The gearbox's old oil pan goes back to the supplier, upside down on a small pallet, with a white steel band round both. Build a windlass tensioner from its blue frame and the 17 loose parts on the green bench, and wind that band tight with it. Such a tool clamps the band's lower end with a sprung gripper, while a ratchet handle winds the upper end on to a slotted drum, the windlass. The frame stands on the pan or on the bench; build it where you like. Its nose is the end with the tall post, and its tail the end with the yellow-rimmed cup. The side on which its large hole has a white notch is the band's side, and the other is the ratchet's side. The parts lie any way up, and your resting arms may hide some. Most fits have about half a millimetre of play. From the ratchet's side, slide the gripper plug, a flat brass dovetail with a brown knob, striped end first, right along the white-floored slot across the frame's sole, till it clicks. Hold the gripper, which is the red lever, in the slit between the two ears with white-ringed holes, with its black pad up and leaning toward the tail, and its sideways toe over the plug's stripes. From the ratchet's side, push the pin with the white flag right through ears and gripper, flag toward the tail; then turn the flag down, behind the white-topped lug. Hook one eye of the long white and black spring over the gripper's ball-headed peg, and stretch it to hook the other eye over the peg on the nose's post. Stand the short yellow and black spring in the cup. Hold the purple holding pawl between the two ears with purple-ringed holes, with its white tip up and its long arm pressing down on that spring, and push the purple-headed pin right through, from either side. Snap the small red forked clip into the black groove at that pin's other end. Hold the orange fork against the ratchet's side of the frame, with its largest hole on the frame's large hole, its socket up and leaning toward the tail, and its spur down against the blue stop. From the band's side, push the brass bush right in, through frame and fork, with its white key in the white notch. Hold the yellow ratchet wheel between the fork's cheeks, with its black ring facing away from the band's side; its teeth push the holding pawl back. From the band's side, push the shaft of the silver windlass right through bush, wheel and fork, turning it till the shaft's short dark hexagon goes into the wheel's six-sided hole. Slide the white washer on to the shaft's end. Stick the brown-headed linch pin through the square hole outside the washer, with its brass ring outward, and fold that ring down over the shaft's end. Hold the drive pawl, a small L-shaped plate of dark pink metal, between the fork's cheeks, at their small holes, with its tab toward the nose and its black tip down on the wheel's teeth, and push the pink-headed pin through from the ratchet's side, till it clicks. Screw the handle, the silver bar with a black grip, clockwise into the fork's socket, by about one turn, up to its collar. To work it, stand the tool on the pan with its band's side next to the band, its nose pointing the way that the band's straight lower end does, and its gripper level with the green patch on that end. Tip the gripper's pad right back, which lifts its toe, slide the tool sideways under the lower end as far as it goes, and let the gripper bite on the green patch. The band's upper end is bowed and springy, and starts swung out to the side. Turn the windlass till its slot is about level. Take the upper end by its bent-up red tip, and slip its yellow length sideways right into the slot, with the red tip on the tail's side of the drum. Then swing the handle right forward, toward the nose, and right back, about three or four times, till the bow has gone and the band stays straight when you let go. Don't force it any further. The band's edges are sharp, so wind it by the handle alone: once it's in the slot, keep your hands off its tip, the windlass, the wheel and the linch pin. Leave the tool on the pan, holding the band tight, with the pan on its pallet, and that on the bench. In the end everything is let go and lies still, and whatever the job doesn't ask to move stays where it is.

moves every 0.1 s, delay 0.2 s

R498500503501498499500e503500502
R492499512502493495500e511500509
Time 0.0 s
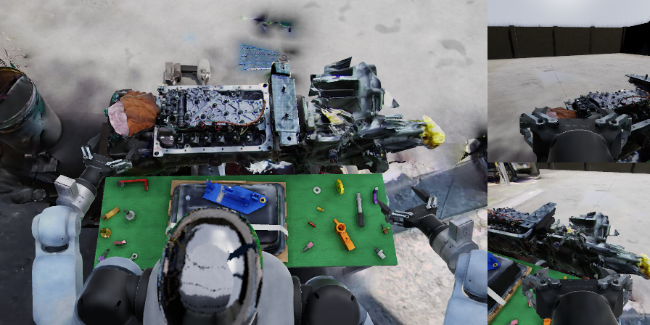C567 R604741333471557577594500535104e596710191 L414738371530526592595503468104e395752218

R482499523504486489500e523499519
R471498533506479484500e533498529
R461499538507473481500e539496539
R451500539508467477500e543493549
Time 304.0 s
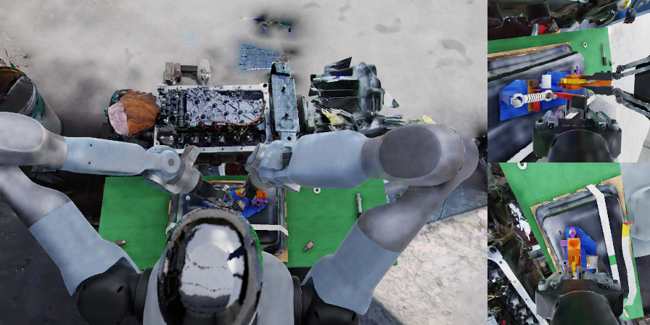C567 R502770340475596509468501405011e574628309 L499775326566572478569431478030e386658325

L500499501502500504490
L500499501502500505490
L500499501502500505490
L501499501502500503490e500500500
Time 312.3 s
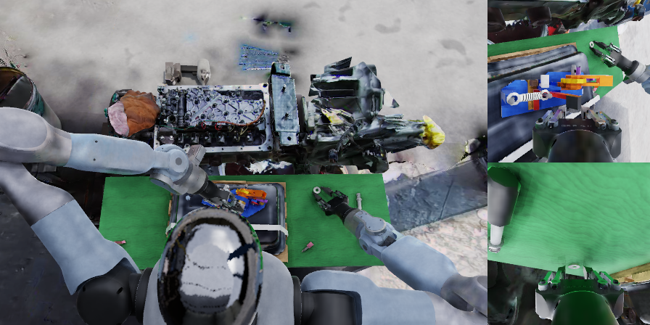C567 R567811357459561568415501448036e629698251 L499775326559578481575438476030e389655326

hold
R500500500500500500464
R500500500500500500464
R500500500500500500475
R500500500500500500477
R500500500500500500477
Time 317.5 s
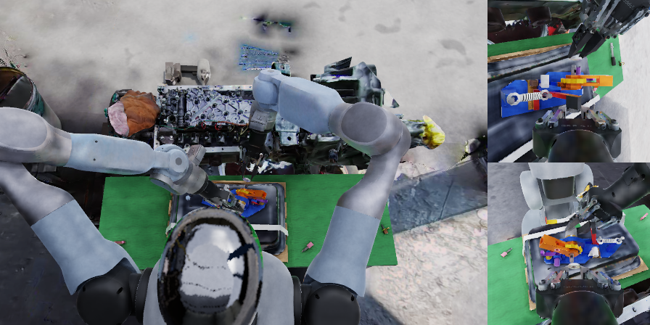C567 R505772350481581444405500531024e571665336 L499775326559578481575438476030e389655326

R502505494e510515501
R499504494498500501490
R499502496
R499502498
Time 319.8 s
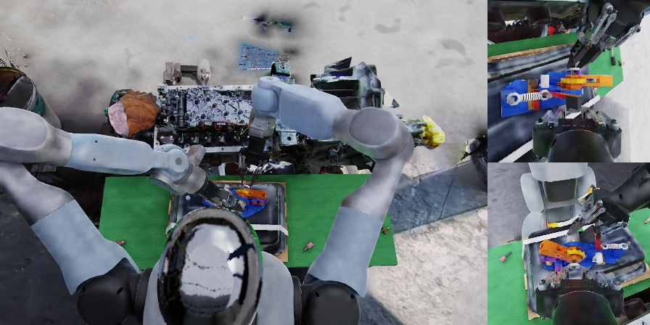C567 R505775345482580442405500530024e575670335 L499775326559578481575438476030e389655326

R499500496
R499500496
R499500495
R498500494
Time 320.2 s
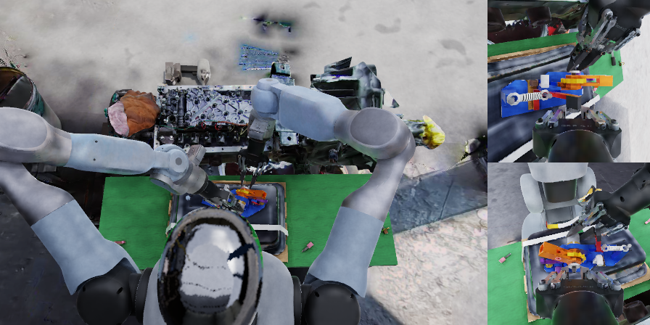C567 R504775344482580443405500530024e575669335 L499775326559578481575438476030e389655326

R499500496
hold
hold
hold
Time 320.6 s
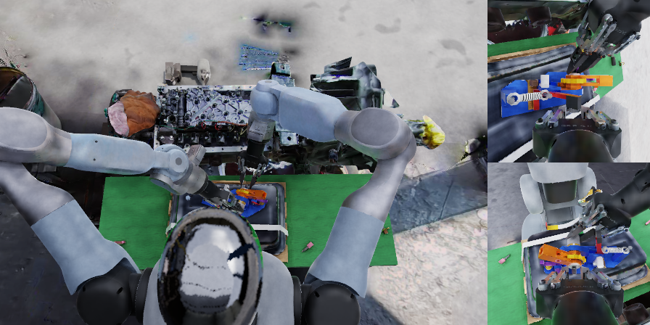C567 R504775343482580443405500530024e575669335 L499775326559578481575438476030e389655326

hold
hold
hold
R500500499500500500514 L499501500
R500500499500500500511
R500500499500500500509
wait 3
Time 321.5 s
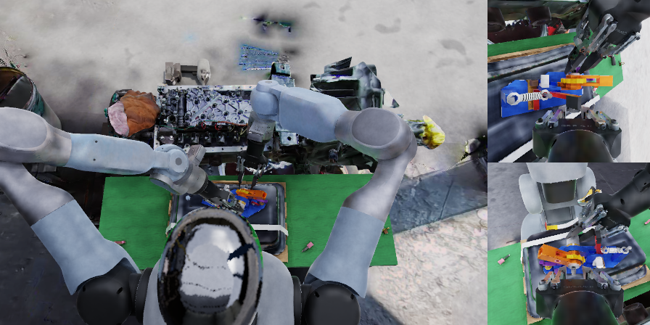C567 R504774343481580443405499531033e576668335 L499775326559578481575438476030e389655326

R502493504 L499502500
R504486509 L499502500
R508478513502504499500 L499502500
R513474516504508498500 L499502500
R521475510506513496500 L499502500e495507500
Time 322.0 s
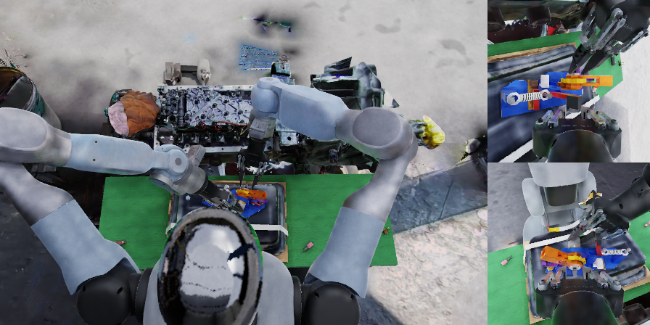C567 R505770345481580443405500532033e578666332 L499775326559578481574438476030e389656326

R525479502506516495500 Le494508500
R529482495506517496500
R530484493507518496500e533471459
R532487489506518497500e533474454
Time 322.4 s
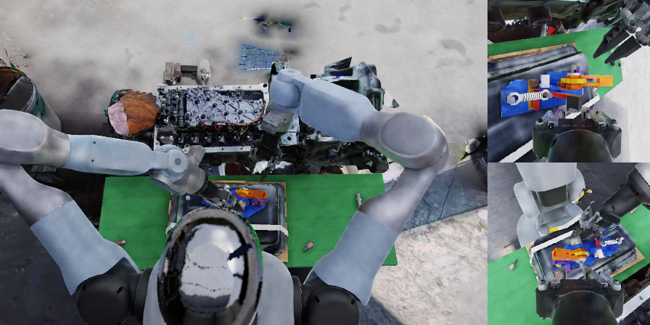C567 R514761347474585455415502552033e589657322 L499775326560578481574437476030e387657325

R534489488506517497500
R535493486505517498490
R533494485505517499490
R521497490503511499493 Le495507500
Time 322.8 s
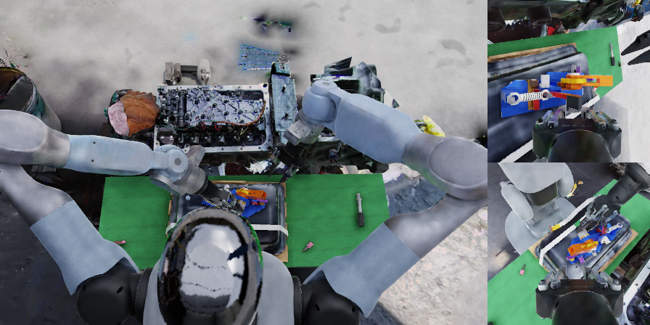C567 R528757343467590470431500573031e603650304 L499775326560578481574437476030e387658325

R520498490503510500500 Le495507499
R528499489505514500500
R523500491504512500500
R520500489503511501500
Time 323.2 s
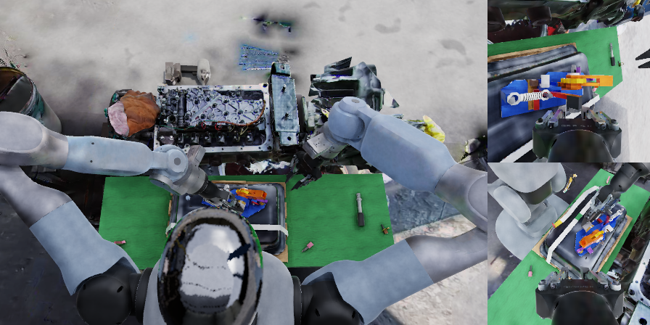C567 R539756338463591481447496585025e615654287 L499775326560578481574437476030e386659325

R528502488504514501500
R523502489503512502500
R521502489503511502500
R529504489504514502500 Le496506500
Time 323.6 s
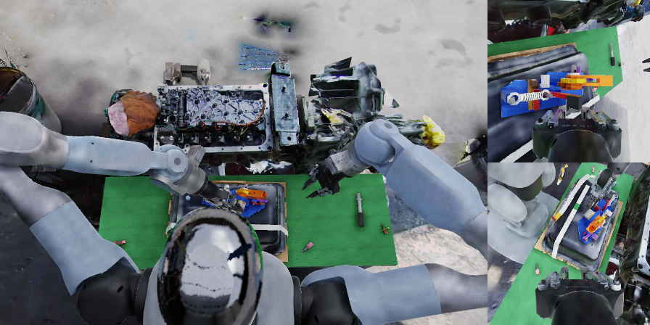C567 R548757333459591491462492592025e625671266 L499775326560578481574437476030e386659325

R521503490504512503500 Le496506500
R517502492504511505500
R526503491505514504500
R525506490503513503500
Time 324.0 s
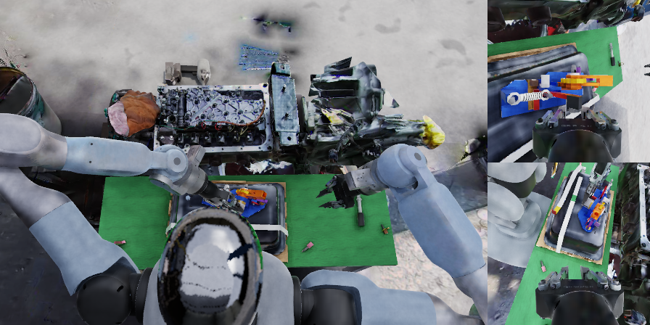C567 R558759329457590503477486596025e628701246 L499775326560578481574437476030e385660325

R527509487502512502500
R529510487503514503500
R526509488502513503500
R525509488502512504500e480505462
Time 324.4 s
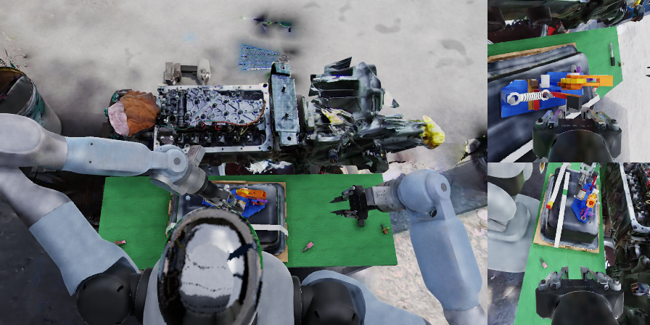C567 R569762325454587515497481598025e620714228 L499775326560578481574437476030e385660325

R530512487503514504500e476502458 Le496505500
R527512488501512504500 Le496506500
R527512489502512504500
R531513489503514505500e477495467
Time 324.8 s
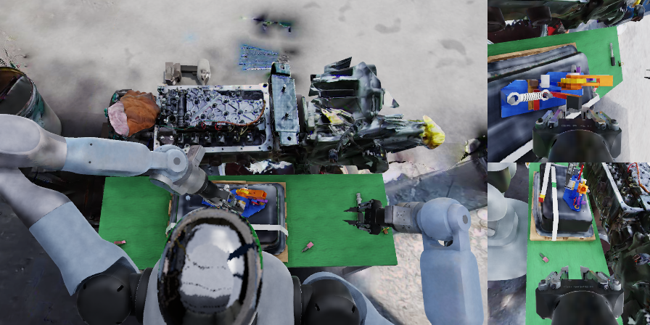C567 R578766320452584526514478597025e612718212 L499775326560578481574437476030e384661325

R527513490502513505500e484484472
R528514489501512505500
R531516488502514506500
R526514490502512505500e487487481
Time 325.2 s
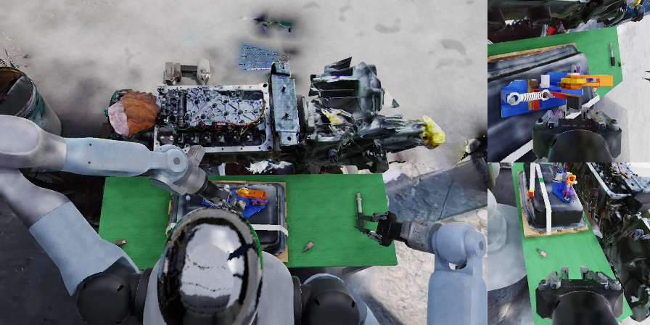C567 R587770317451579537531476592025e604716201 L499775326560578481574437476030e384662325

R524515491502512506500e490482483
R529520488502514507500
R525517489501512506500
R524516492502512507500e492497492
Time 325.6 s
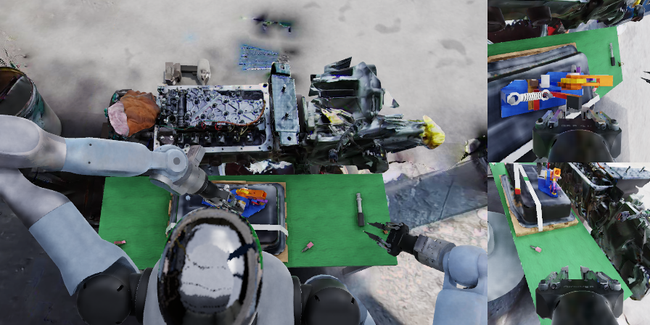C567 R597776313452573549549476584025e599714194 L499775326560578481574437476030e384662325

R528518494504514508500e492500493
R523519489501510506500 Le497505500
R522518493502510507500 Le497505500
R526520496504514509500
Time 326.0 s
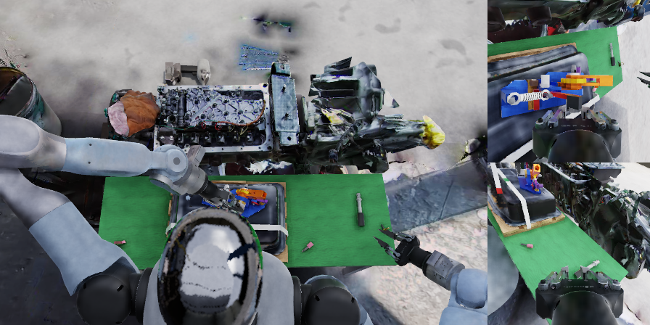C567 R605782311454566559564479574025e594716191 L499775326559578481574438476030e384662325

R531528493504517511500
R530528495505516512500
R528529498505516512500
R526529499505515512500
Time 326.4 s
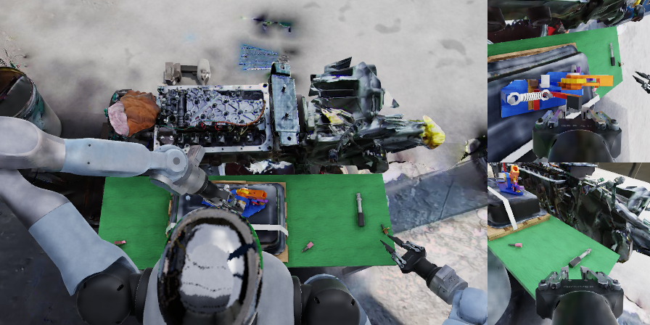C567 R614790310457555572579485559025e590722191 L499775326560578481574437476030e383663325

R516519498503509507500
R514517500502508506500
R514517502503508507500
R513519501503508508500
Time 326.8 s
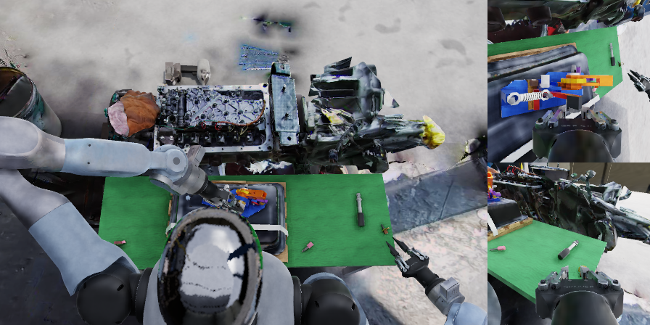C567 R621797311462546580588493546025e588730194 L499775326560578481574437476030e383663325

R510514499502506505500
R506512501501504503500
R504511502
R503510502e503502504
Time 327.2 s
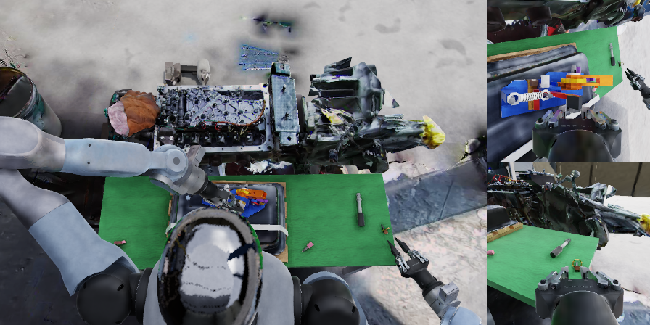C567 R623803312465540585592498539025e587735196 L499775326560578481574437476030e383663325

R503509501 Le497505500
R502507501500501501500 Le497505500
R502507501
R502507501
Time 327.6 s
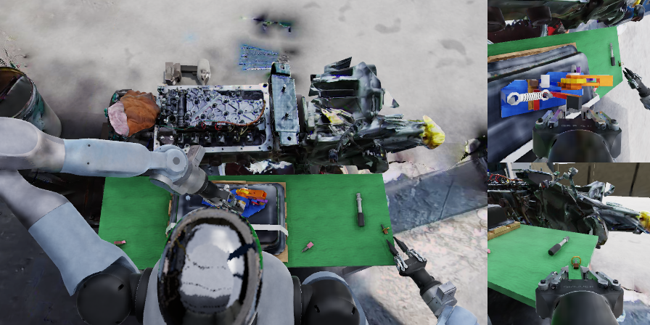C567 R624806314465539585592499538025e588736198 L499775326560578481574437476030e382664324

R502507501500502500500
R503506500
R501505499
R502503499
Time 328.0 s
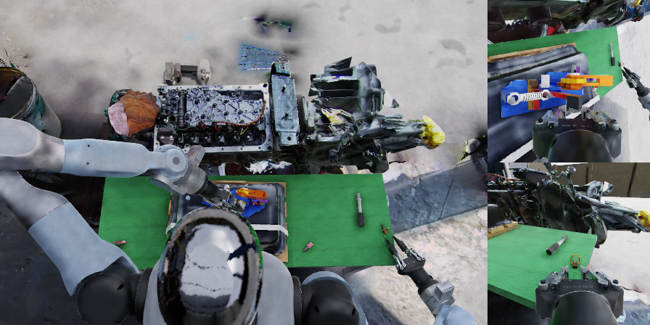C567 R624807315466538586593500537025e588737199 L499775326560578481574437476030e382664324

R502503498
R502502498
R502502498
R502502498
R502502498
R502502498
R501501499
R501501499
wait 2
R500501501
R500502503
R499502505
R499502505
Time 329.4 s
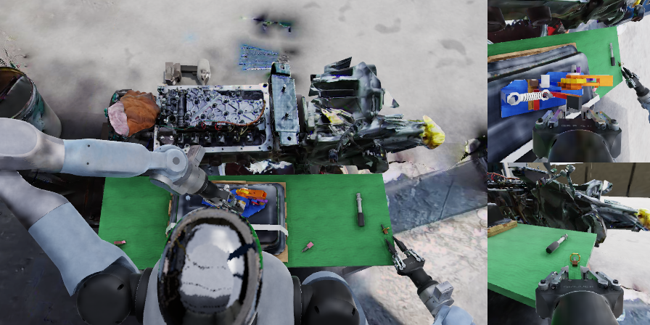C567 R624808315467539586593499537025e587738199 L499775326560578481574437476030e382664324

R499501505499501501500
R499501505
R498501506
R498501505
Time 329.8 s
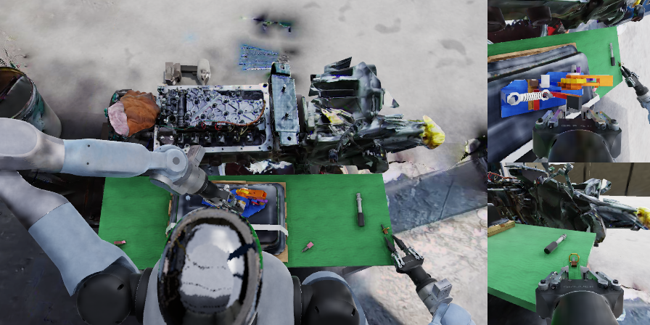C567 R624809316467539586594500535025e587738199 L499775326560578481574437476030e382664324

R498501505
R498501505
R498501506
R498501505
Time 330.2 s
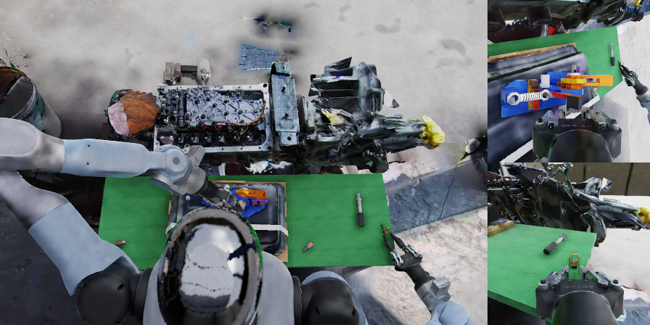C567 R623809318467539586594500535025e588739200 L499775326559578481574438476030e382664324

R498502505
R498502504
R499501503
R499501503
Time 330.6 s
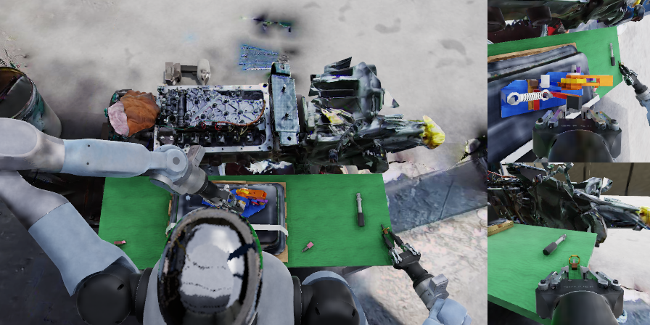C567 R622810320467539586593500536025e588740201 L499775326559578481574438476030e382664324

R499502503
R499501502
hold
hold
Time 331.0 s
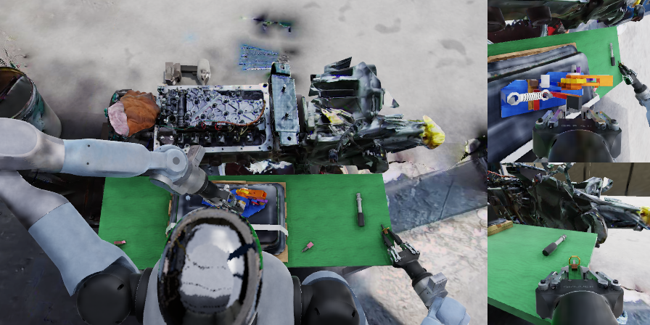C567 R622810320467539586593500536025e588740201 L499775326559578481574438476030e382664324

hold
R500501500500501500475
R500501500500501500475
R499501500500500500485
R499501500500500500489
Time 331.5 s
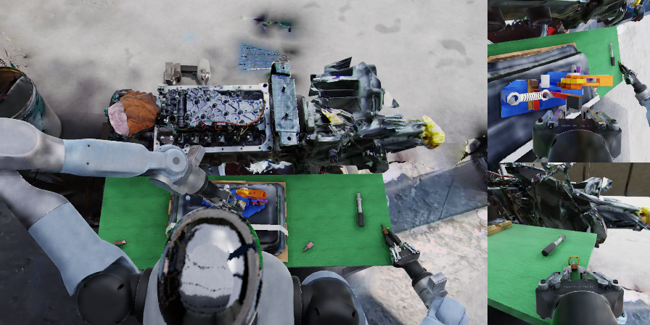C567 R622810321468539586594500535012e588740201 L499775326559578481574438476030e382664324

R499501499500500500489
R499501499500500500489
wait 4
R499492500
R499483500
R498474507502501496490
R495470514505502493490
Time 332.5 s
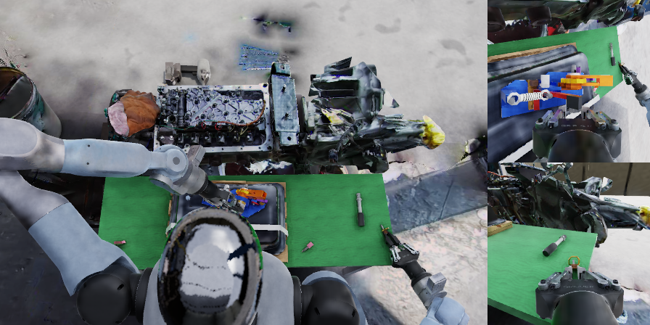C567 R622808320468539586594501535012e586739199 L499775326559578481574438476030e382664324

R487472521507502489490
R484475527507503485490
R487482520505502490490
R484480519505500489490
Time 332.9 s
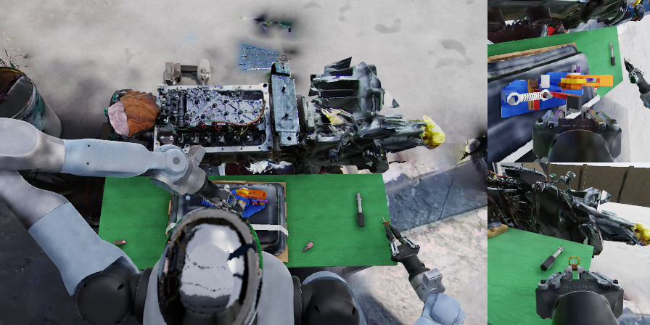C567 R619800327478538590594483530012e582738195 L499775326559578481574438476030e382664324

R484479521504500484490
R477473523504497482490
R476473522502495482490
R477475518501493482490
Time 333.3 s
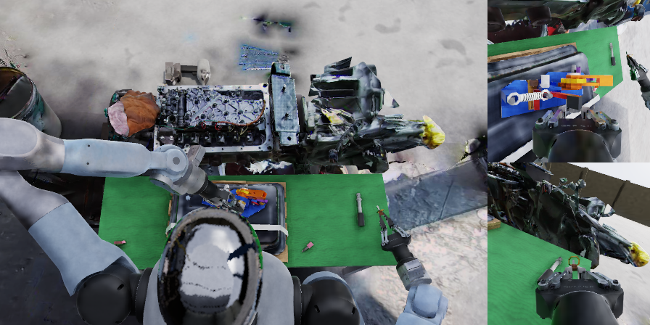C567 R613793335485537592588463529012e577739193 L499775326559578481574438476030e382664324

R477475515501491483490
R478478512500490484490
R480478511500489484490
R480480509500488484490
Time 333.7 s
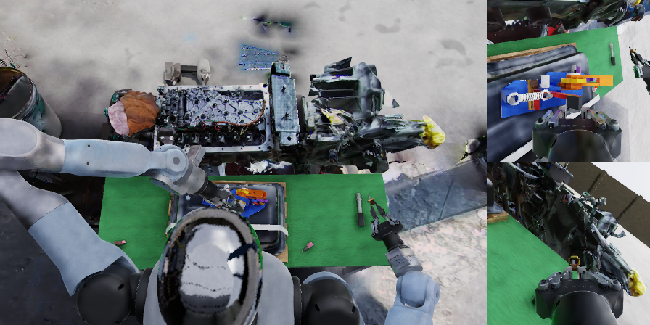C567 R604785340485540590572442538012e578737192 L499775326559578481574438476030e382664324

R480481508500488485490
R480482507500487486490
R480483506500486486490
R481485504500486486490
